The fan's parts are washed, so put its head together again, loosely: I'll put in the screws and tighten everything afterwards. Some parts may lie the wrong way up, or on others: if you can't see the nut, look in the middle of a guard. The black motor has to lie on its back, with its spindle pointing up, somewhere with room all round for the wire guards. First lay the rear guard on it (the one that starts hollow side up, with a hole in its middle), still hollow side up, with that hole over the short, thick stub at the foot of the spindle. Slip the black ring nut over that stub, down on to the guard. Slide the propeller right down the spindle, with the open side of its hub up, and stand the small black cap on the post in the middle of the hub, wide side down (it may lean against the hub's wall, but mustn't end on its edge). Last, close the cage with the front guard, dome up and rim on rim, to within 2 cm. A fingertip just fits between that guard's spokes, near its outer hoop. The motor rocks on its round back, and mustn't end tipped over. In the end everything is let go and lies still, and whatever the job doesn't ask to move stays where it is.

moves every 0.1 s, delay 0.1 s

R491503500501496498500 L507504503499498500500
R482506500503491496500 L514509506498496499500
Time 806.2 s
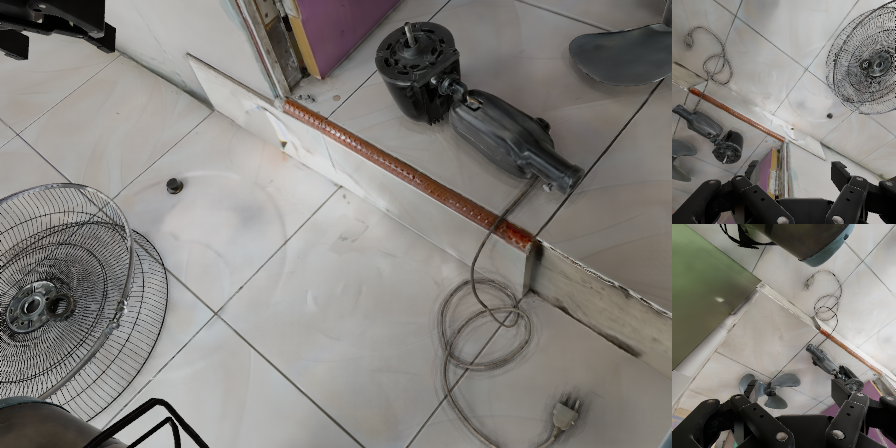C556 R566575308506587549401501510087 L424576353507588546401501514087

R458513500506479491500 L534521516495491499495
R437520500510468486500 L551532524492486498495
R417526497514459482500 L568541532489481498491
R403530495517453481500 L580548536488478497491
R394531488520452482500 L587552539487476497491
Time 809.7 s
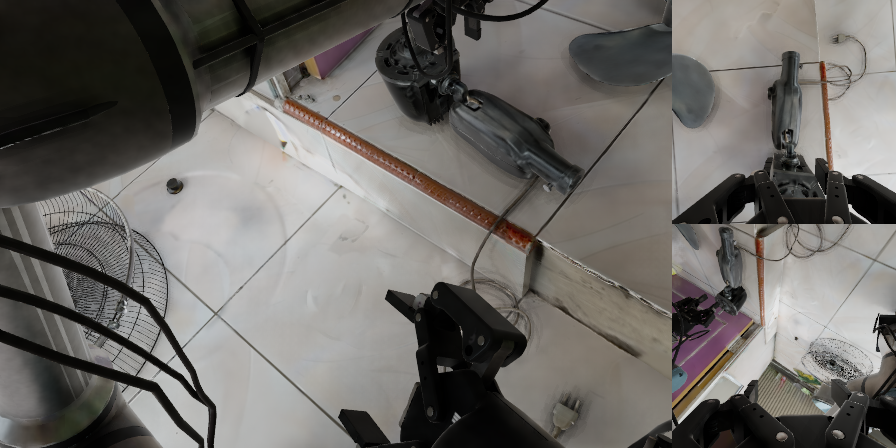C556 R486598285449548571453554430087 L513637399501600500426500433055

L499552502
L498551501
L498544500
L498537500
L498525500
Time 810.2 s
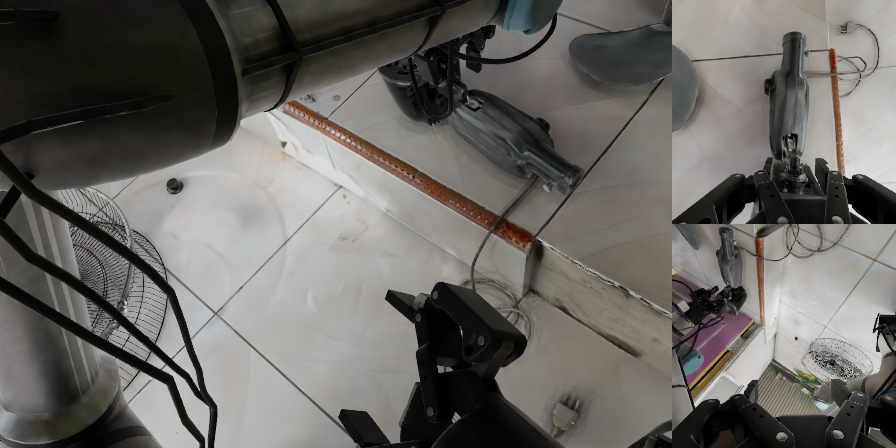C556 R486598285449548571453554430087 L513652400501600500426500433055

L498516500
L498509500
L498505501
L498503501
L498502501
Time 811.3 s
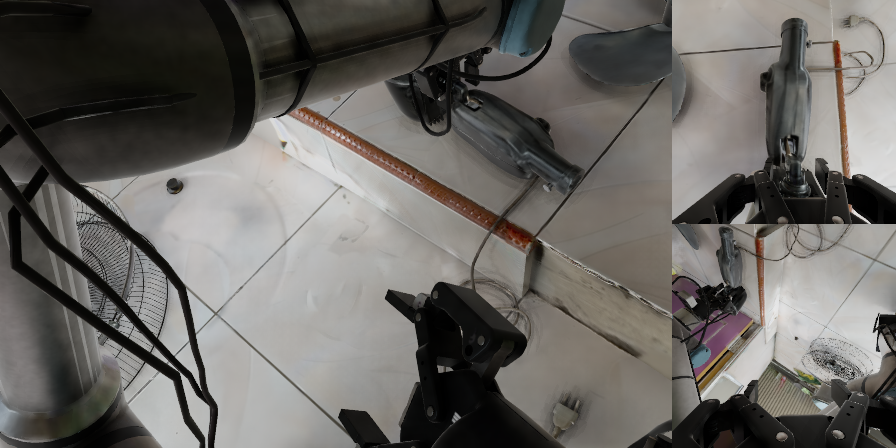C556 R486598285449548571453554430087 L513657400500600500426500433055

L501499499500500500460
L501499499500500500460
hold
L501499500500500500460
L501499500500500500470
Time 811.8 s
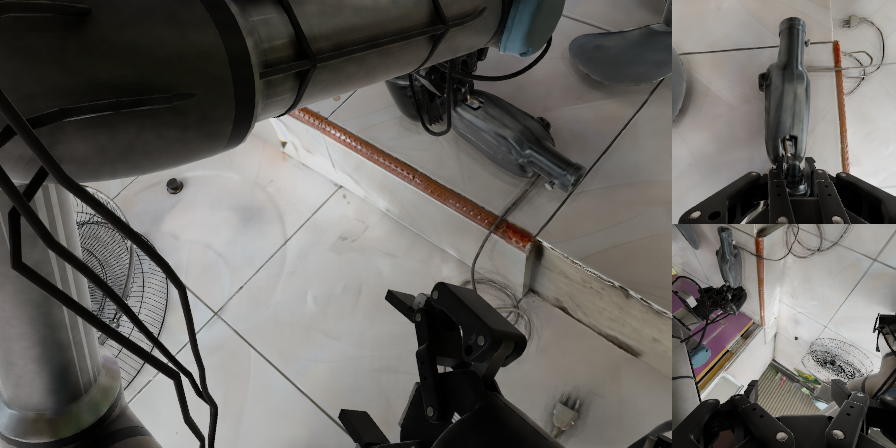C556 R486598285449548571453554430087 L513657400500600500426500433029

L498491497500500500471
L495484495500500500471
L488473489
L481465484
L468468472
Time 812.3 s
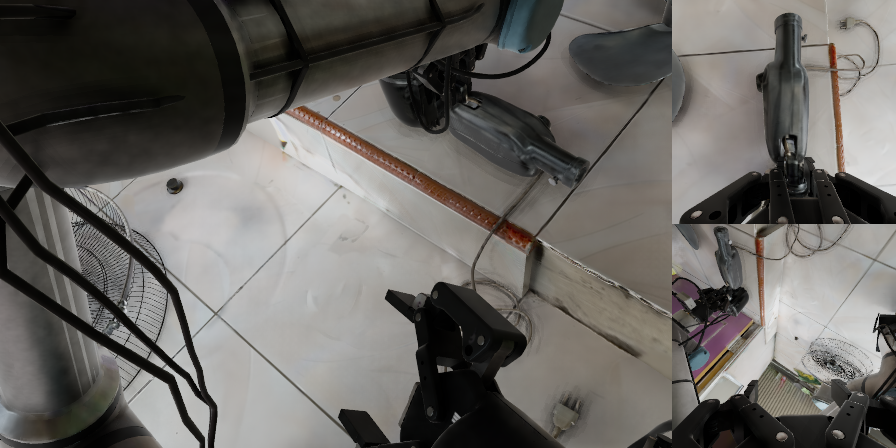C556 R486598285449548571453554430087 L512655398500600499426499433027

L456474462
L445483452
L437489446
L433494443
L431496441
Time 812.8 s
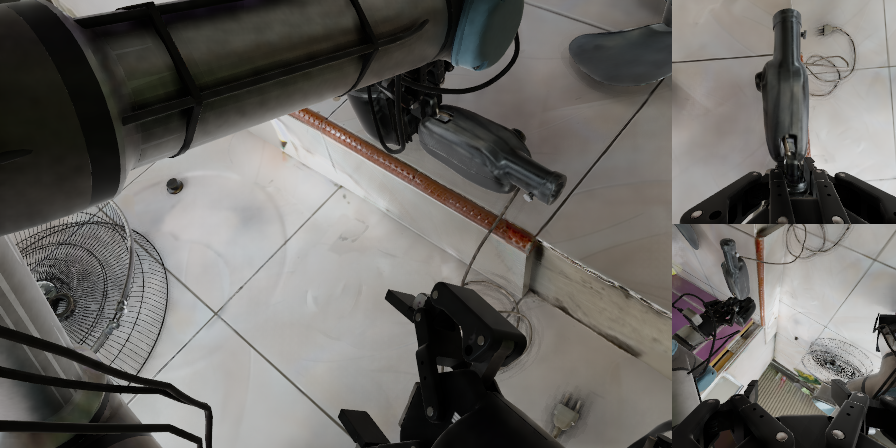C556 R486598285449548571453554430087 L499648386500600499426499433027

L431500440
L431502440
L434510442
L436518444
L440530448
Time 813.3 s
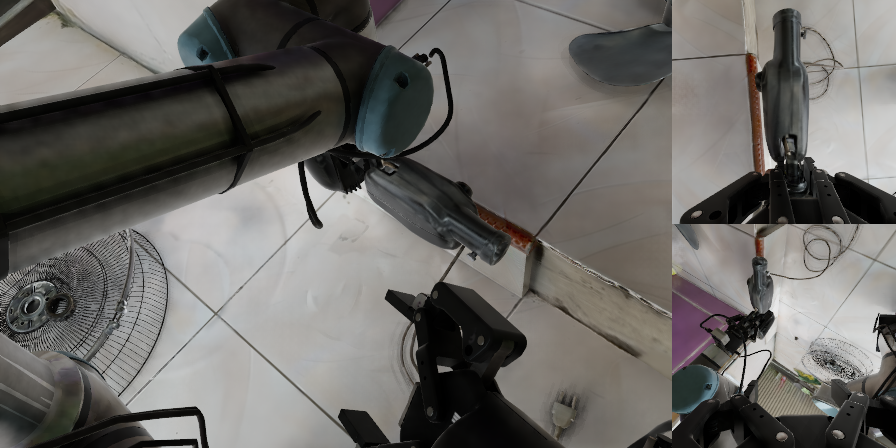C556 R486598285449548571453554430087 L479648367500600499426499433027

L444540452
L448549455
L450555457
L452559458
L452562458
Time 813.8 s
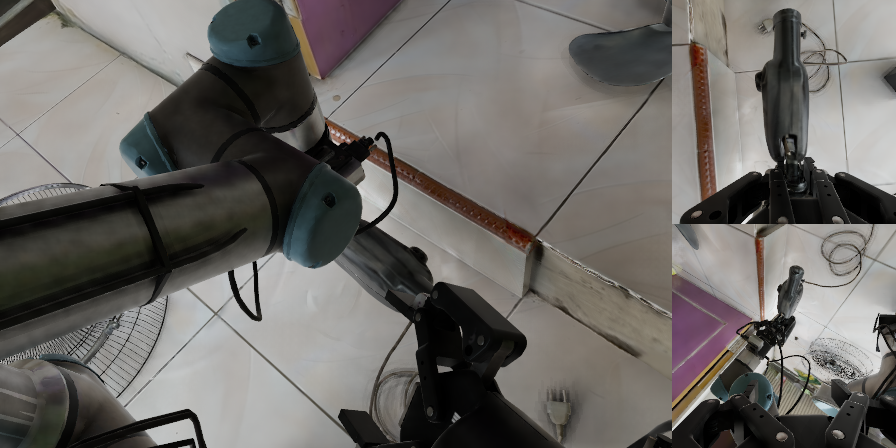C556 R486598285449548571453554430087 L463661351500600499426499433027

L455561461
L458560464
L466557471
L474554477
L482550484
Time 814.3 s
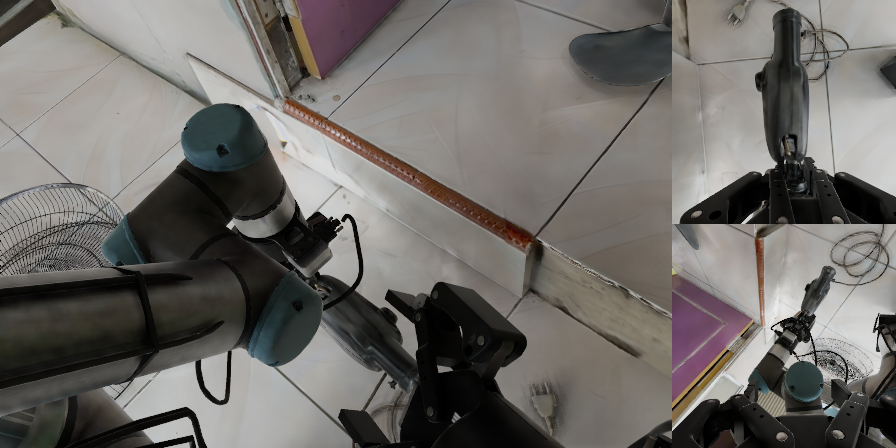C556 R486598285449548571453554430087 L451679340500600499426500433027

L488548489
L492541493
L494536496
L496525498
L497516499
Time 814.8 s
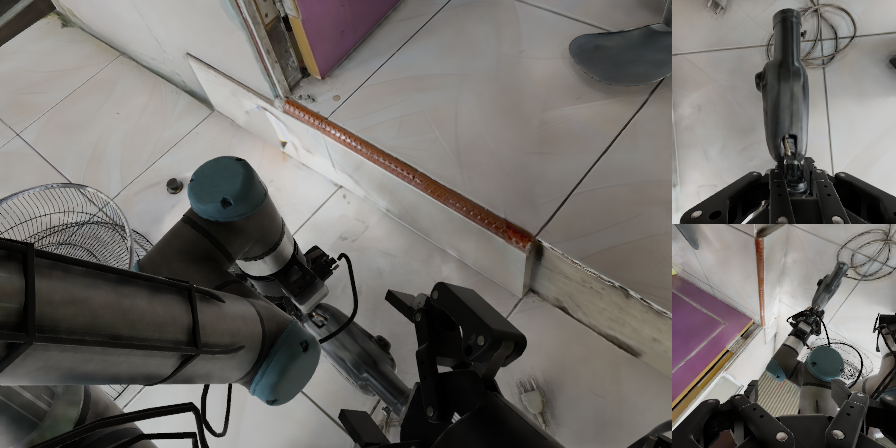C556 R486598285449548571453554430087 L447693336500600499426500433027

L499509500
L499504500
hold
hold
hold
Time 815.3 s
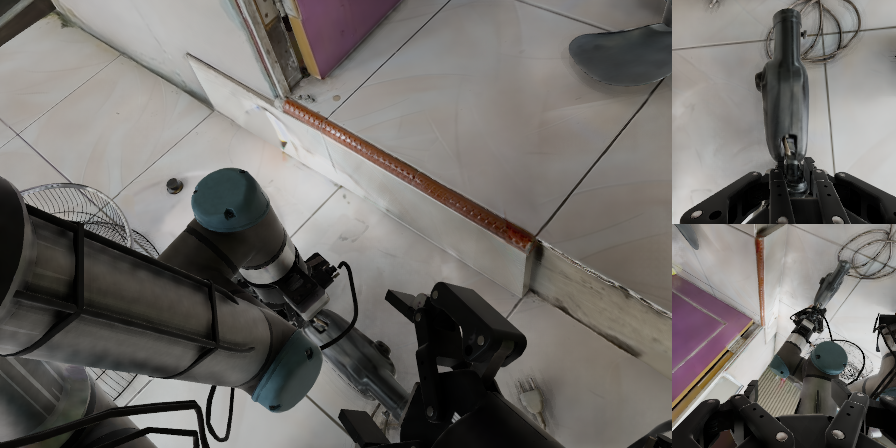C556 R486598285449548571453554430087 L447696336500600500426500433027

hold
hold
L501500500
L501502501
L501504501
L501506501
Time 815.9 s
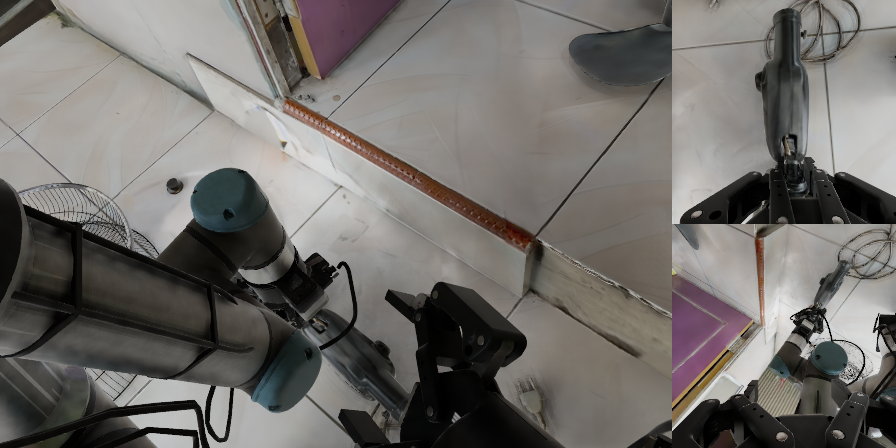C556 R486598285449548571453554430087 L447696336500600500426500433027

L501507501
L501507501
L500506501
L500505500
L500504500
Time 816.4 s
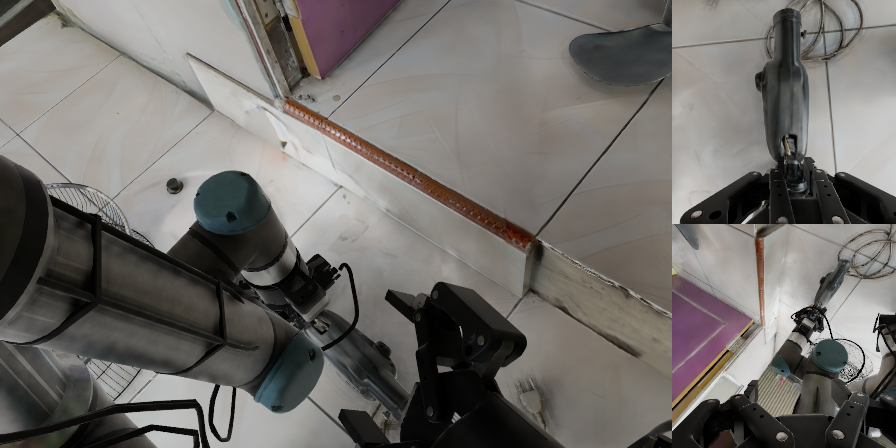C556 R486598285449548571453554430087 L447698336500600500426500433027

L500504500
L500504500
L500504500
L500504499500500501527
L500504499500500501527
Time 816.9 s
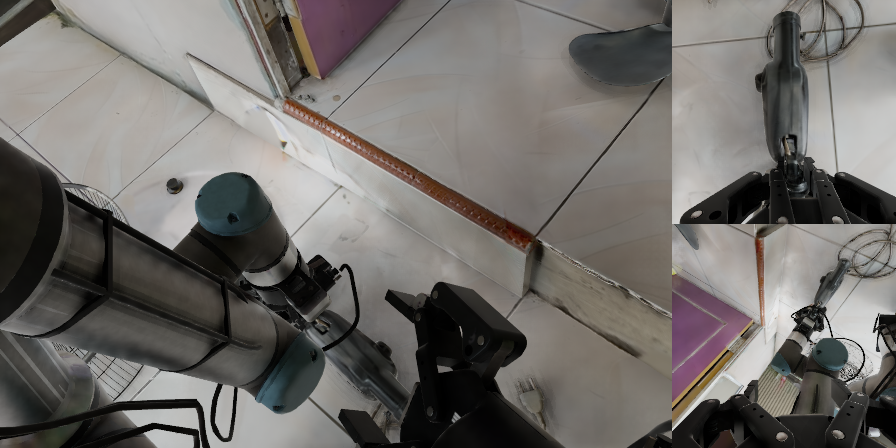C556 R486598285449548571453554430087 L447699336500600500426500433027

L500504499500500501527
L500504499500500500527
L499497499500500500519
L499489499500500500505
L499470499
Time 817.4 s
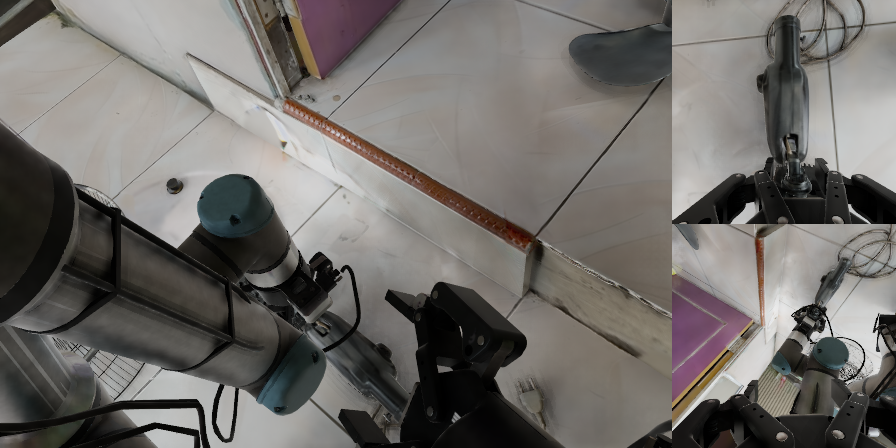C556 R486598285449548571453554430087 L447699336500600500426500433054

L499454499
L496443504501500501500
L493438508502500502500
L483440519506500505500
L474443529509500508500
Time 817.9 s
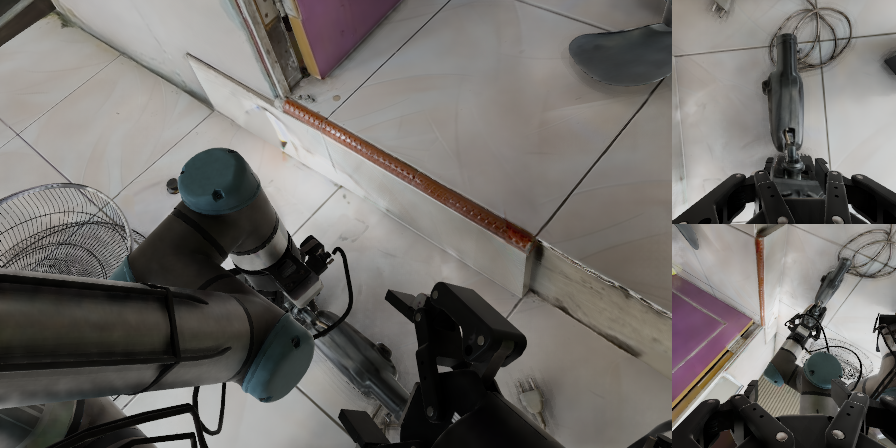C556 R486598285449548571453554430087 L446686337500600501426500433054

L468449536512500510500
L465454540513500511500
L470464535511500510500
L475473529509500508500
L483483519506500505500
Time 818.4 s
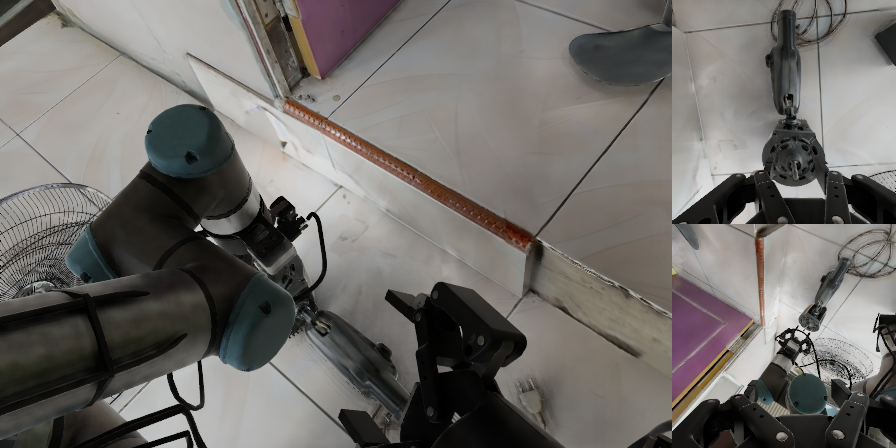C556 R486598285449548571453554430087 L437671346490599512426500433054

L490491512503500503500
L495497506
L498500503
L500500500
L500500500
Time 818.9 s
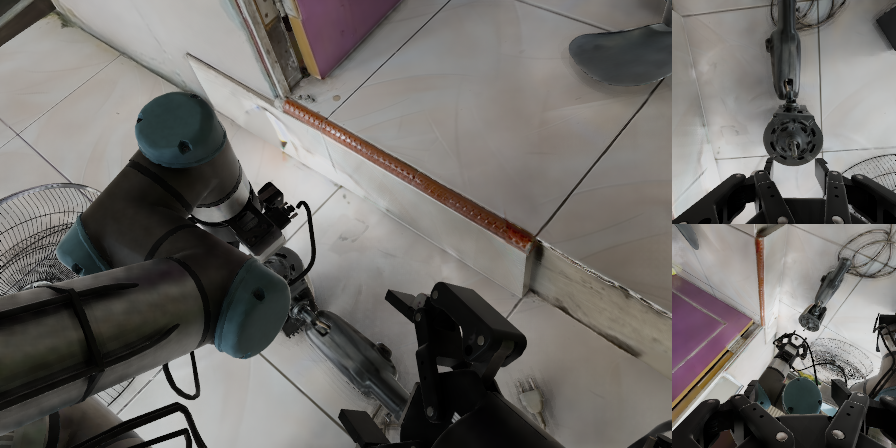C556 R486598285449548571453554430087 L434668350487598515426500433054

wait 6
L492500498500495498500
L483500496500491495500
L459498490500478489500
L438497484500466484500
L418496479500455479500
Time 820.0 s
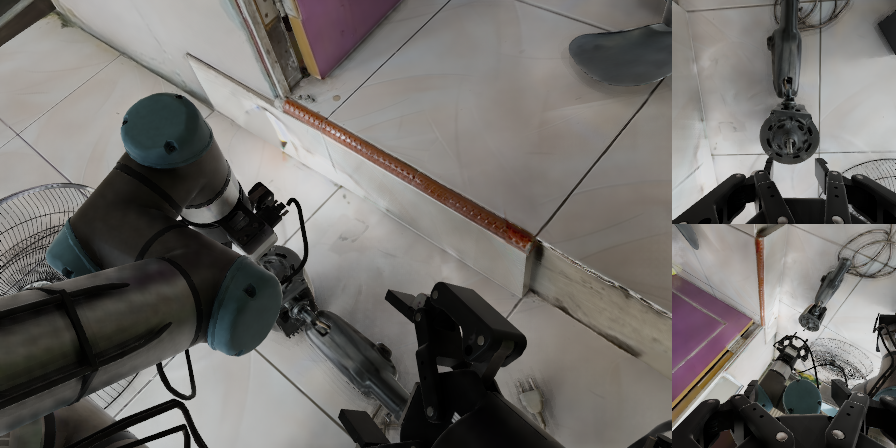C556 R486598285449548571453554430087 L430668349489598514431503427054

L404495475500448475500
L396494473500444473495
L392493472500442472495
L390493472500440472493
L389492472500440472490
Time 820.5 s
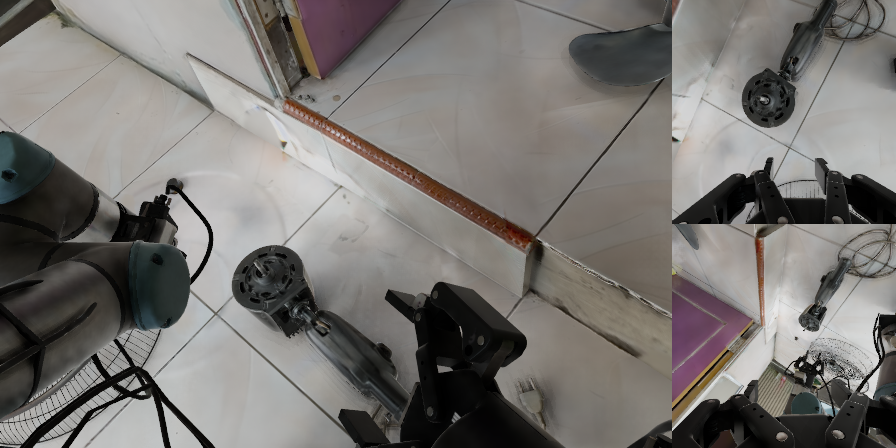C556 R486598285449548571453554430087 L402666341507599513480514403052

L388492472500439472500
L388492472500439471500
L388494472499439471500
L388496472498440471500
L388499473496441470500
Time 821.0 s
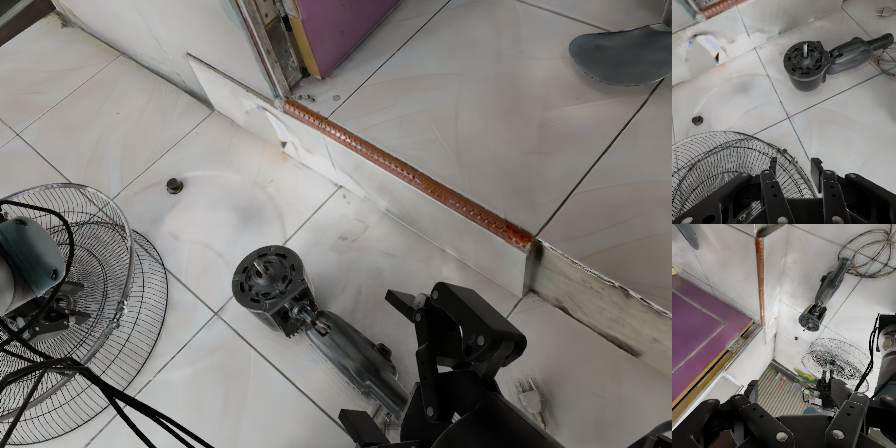C556 R486598285449548571453554430087 L370664332524594524545511411044

L388502473494442469500
L390507474492443468500
L390511474489444467500
L392516475486445466500
L393519475484447464500
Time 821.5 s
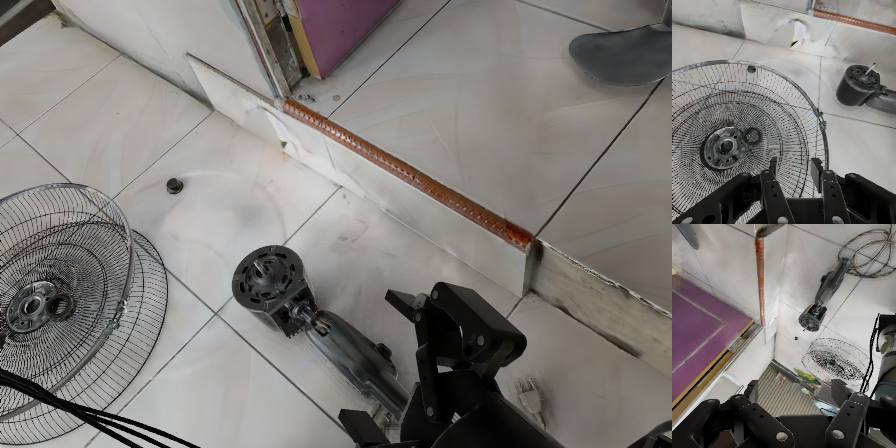C556 R486598285449548571453554430087 L337665324535586536587485453044

L395523476482448462500
L396526477481449461500
L397528477481450460500
L397530478480451459500
L405528479482455462500
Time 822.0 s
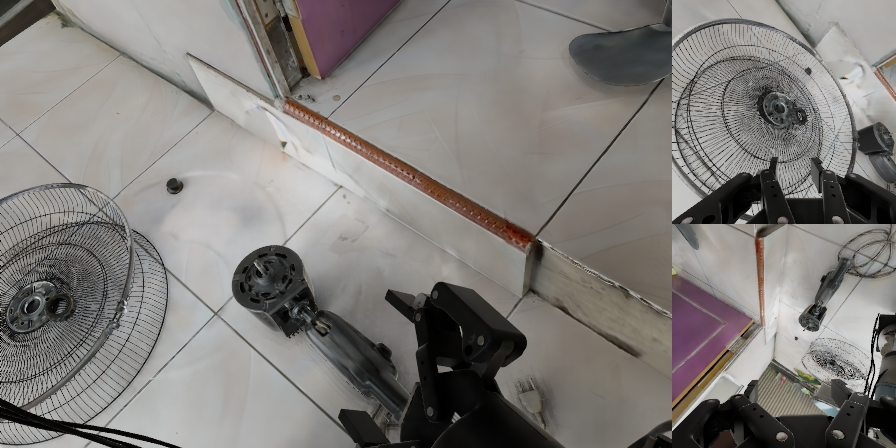C556 R486598285449548571453554430087 L306671316546577545584446507044

L412527481483458464500
L431521484487467472500
L447517487490474478500
L466511491493483486500
L480507494496490491500
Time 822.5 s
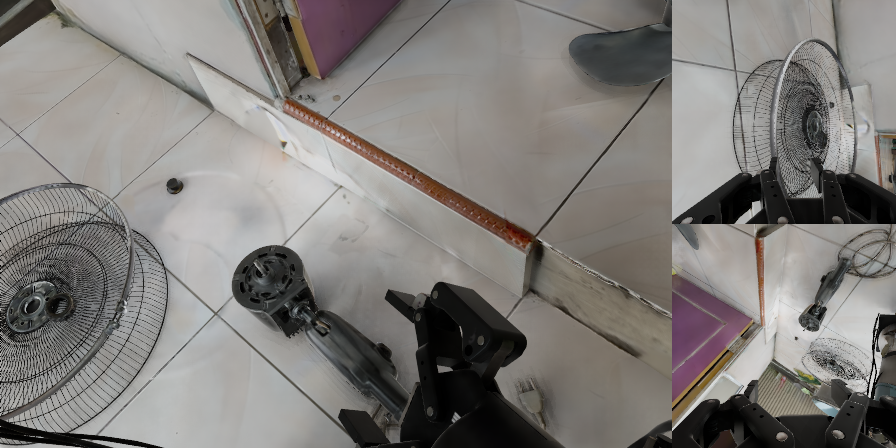C556 R486598285449548571453554430087 L282678310551567553551426544044

L490504497498495495500
L495502498499497498500
L498502499
L499501499
hold
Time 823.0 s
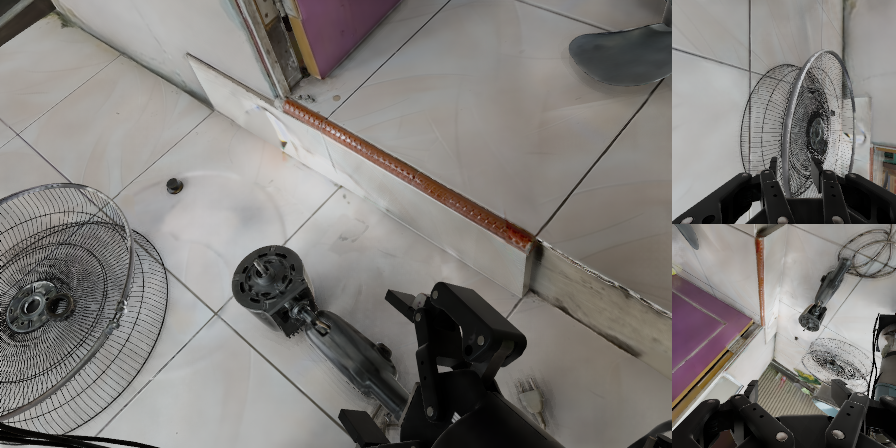C556 R486598285449548571453554430087 L278679309551566555543425550044

hold
hold
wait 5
L503507502
L506514504501501499500
L510522508
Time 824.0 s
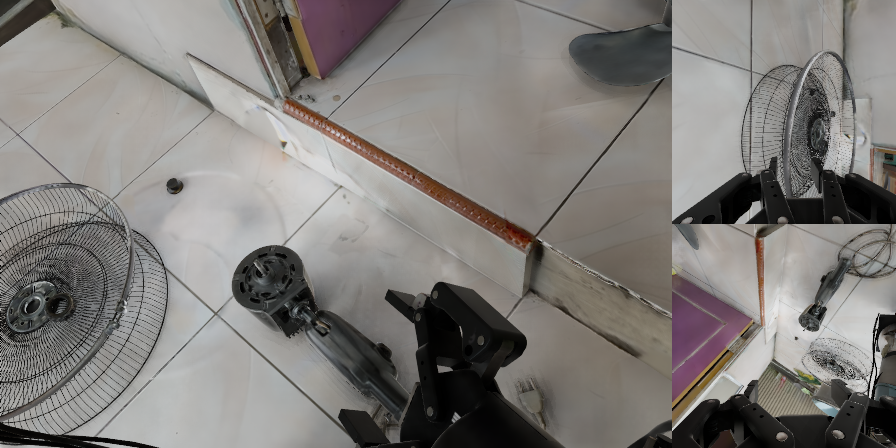C556 R486598285449548571453554430087 L278680309551566555543425550044

L514528512
L517528516
L518528518
L517523517
L515520515
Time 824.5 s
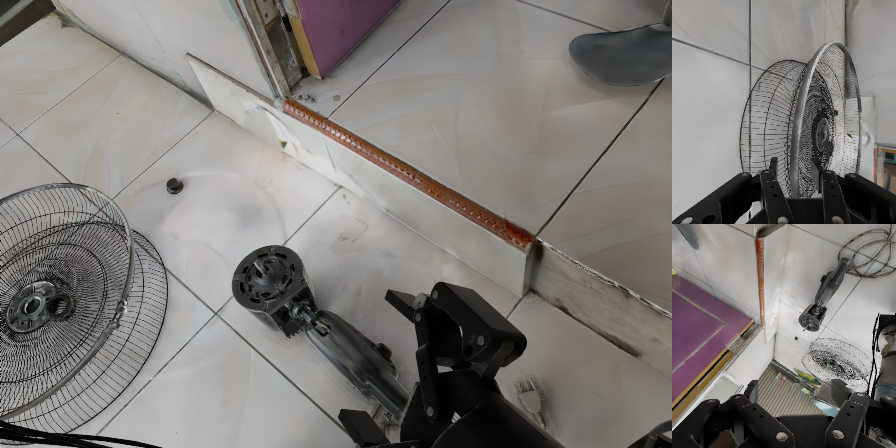C556 R486598285449548571453554430087 L282687312552565556543424549044

L511514511
L507509507
L504505505
L502502503
L501501502
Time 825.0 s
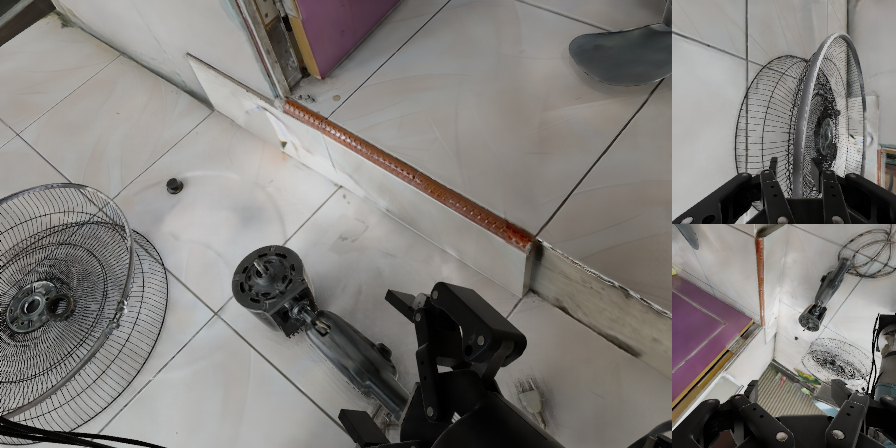C556 R486598285449548571453554430087 L285691315552565556543424549044

hold
hold
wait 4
L500500500501500500460
L500500500501500500460
L500500500501500500460
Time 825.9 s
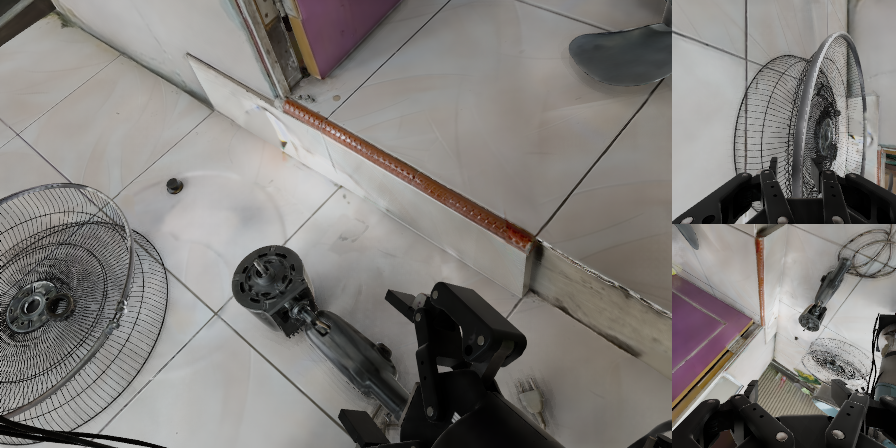C556 R486598285449548571453554430087 L285691316552565556543424549044

hold
L500500499500500500471
L500500499500500500485
L499493498501500499488
L499486498502500498488
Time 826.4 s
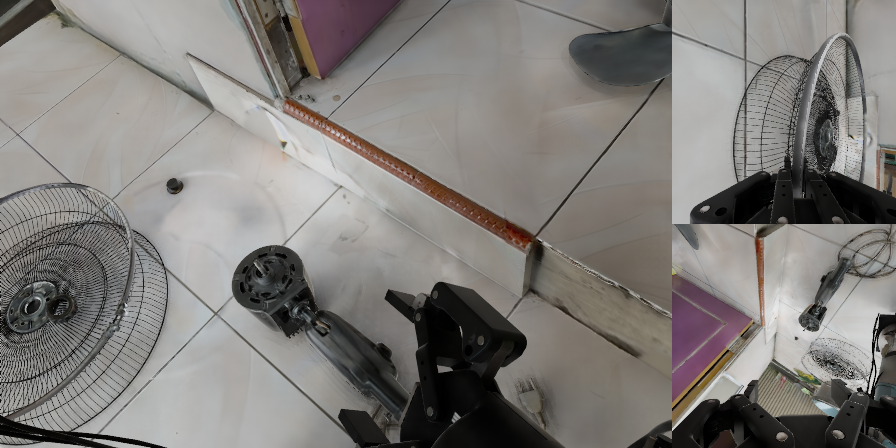C556 R486598285449548571453554430087 L285691316552564556543424548012

L498473498504500497488
L497460498505500496490
L502452499506500496490
L508448500506501495490
L527452504505502496490
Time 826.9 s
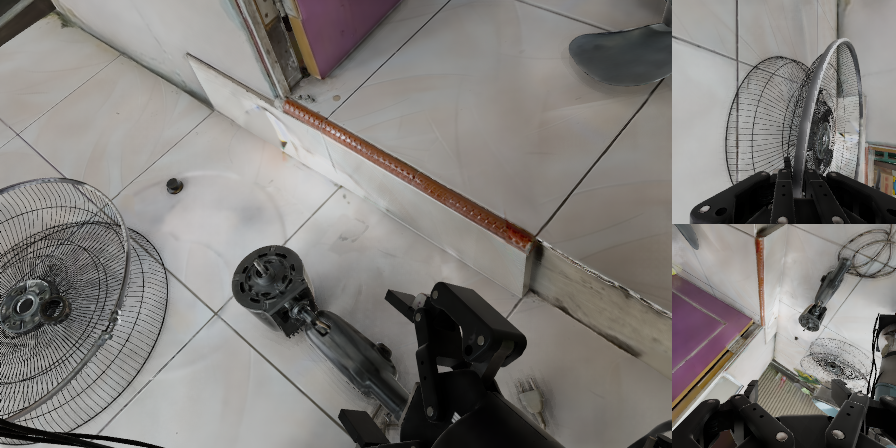C556 R486598285449548571453554430087 L286684315554560558540420545012

L544456507504504498490
L562462510503506499490
L575466513501508500490
L582469514501508500490
L587470515500509501490
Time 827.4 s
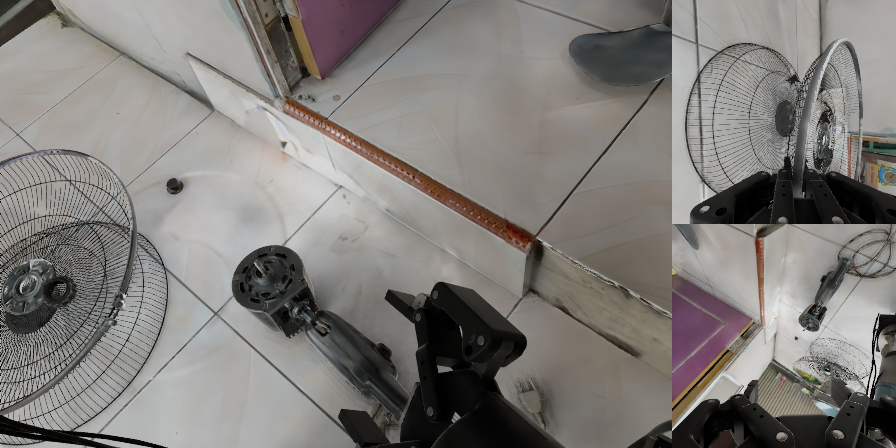C556 R486598285449548571453554430087 L299672317559557558540418540012

L589471515500509501490
L590472515500509501490
L591473514500509500490
L591473513500509500490
L592474511500509500490
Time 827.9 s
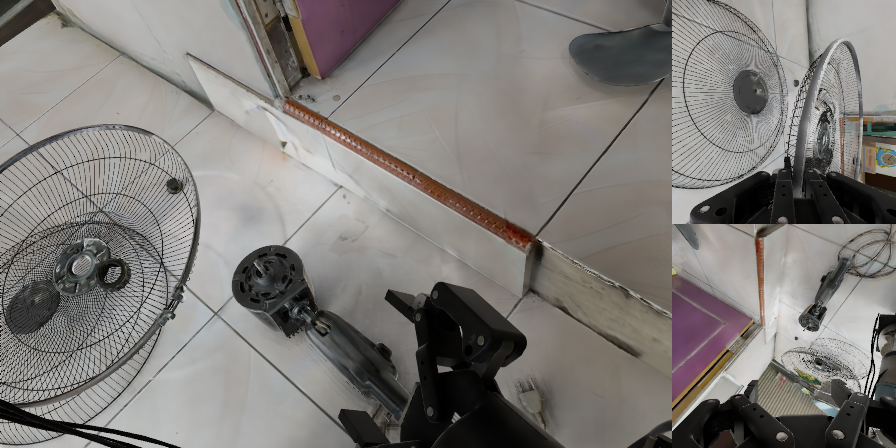C556 R486598285449548571453554430087 L325664323563557552544418536012

L592475509500509500490
L592476507500509500490
L592476505500509500490
L593477503500508500490
L593477501500508500490
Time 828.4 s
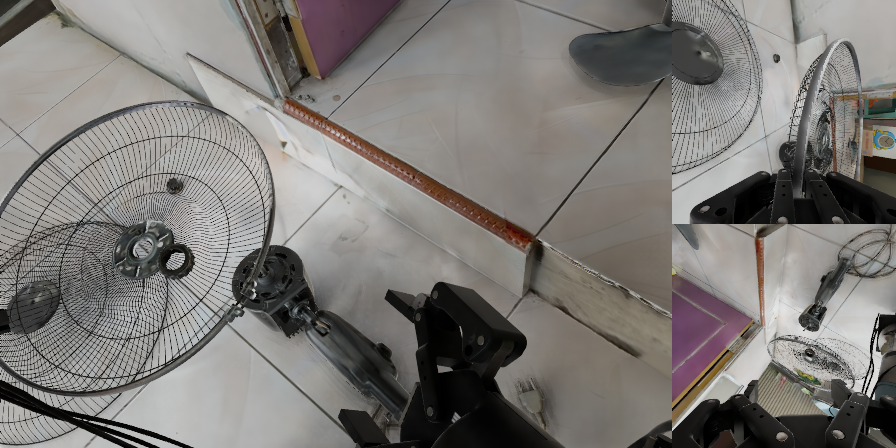C556 R486598285449548571453554430087 L353657326568557546547418532012

L592479500500508500490
L591480499501508500490
L576492499501507500490
L561503499501506500490
L540513499500504500490
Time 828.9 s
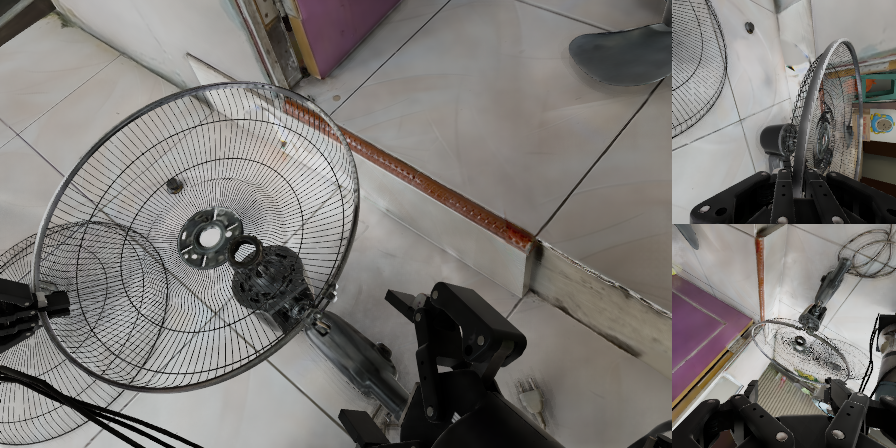C556 R486598285449548571453554430087 L379652328572557540549418528012

L524519500
L513516500
L507511501
L504506501
L502503501
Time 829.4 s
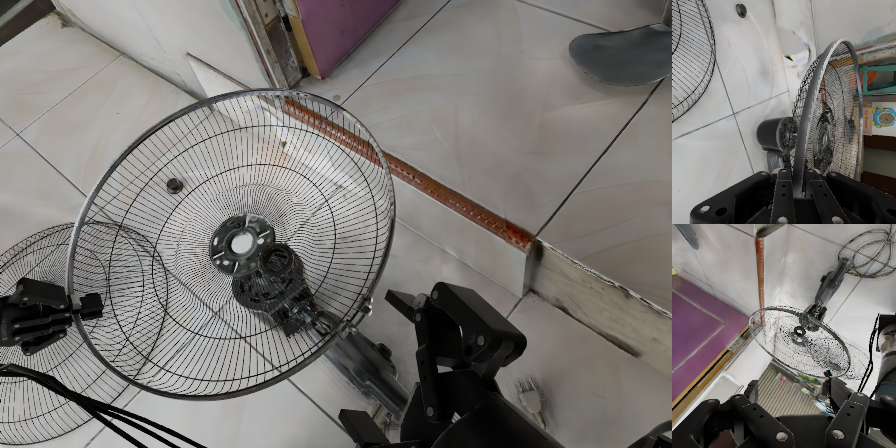C556 R486598285449548571453554430087 L387656328573557538550418526012

hold
hold
hold
hold
hold
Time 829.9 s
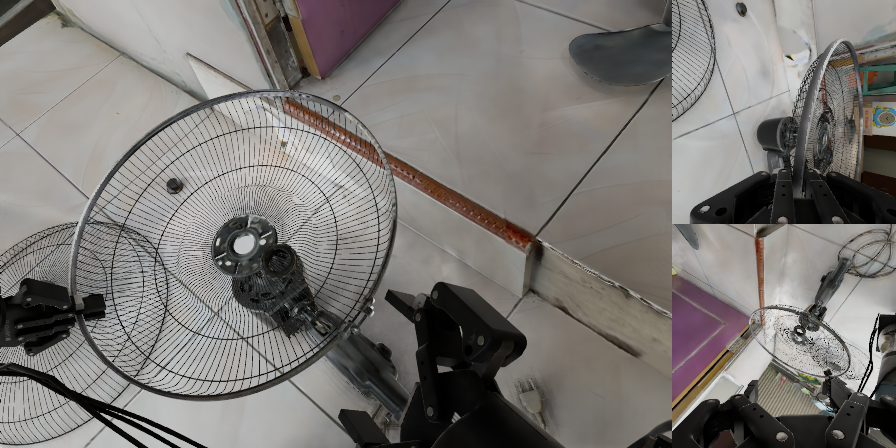C556 R486598285449548571453554430087 L387656328573557538550418527012

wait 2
L499505501
L498511503498500501490
L497520505497500502490
L496527506495500503490
L496531506495500503490
L496533505496500502490
L497534503497500502490
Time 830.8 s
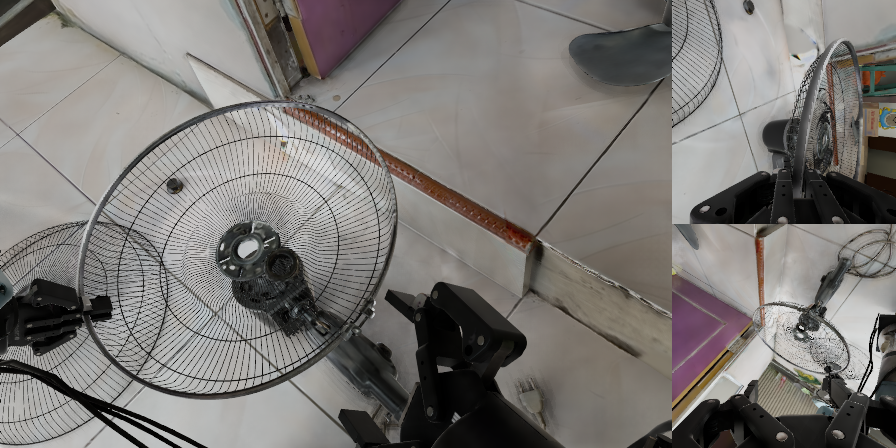C556 R486598285449548571453554430087 L386662329572559537551419529012

L498534501
L499531500
L500528500
L500521500
L500514499
